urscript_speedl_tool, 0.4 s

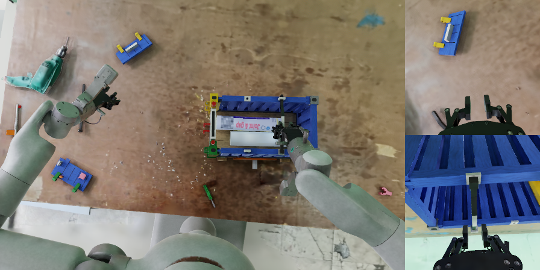R 231 893 130, 1 86 51, -100 -1 2, 21. L -303 1029 260, 23 83 50, 78 15 -60, 22. Camera 1150, 0 99 12, 100 0 0

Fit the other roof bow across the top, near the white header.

speedl(in_tool([0.000, 0.000, 0.000, 0.00, 0.00, 0.00]), a=5) # right
rq_move(177) # right
speedl(in_tool([-0.091, -0.099, 0.015, 0.19, -0.10, -0.66]), a=5) # left
rq_move(176) # left
